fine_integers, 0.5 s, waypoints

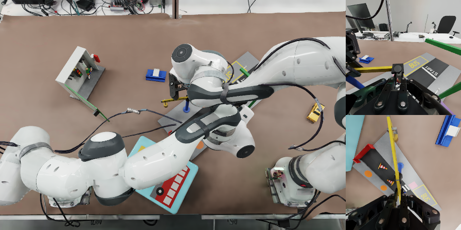R 330 -92 173, 3 -26 -97, 100 8 1, 9. L 336 -204 145, 86 8 -51, 9 -100 0, 11. Camera -80 21 1045, 34 1 -94, 0 -100 -1
32987,-9160,17288,19927,21553,-2548,941,33631,-20353,14482,-26875,-1214,-15309,1127

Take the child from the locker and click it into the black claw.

32957,-9135,17315,19998,21471,-2537,29,35306,-20286,13891,-26745,-1305,-15459,0
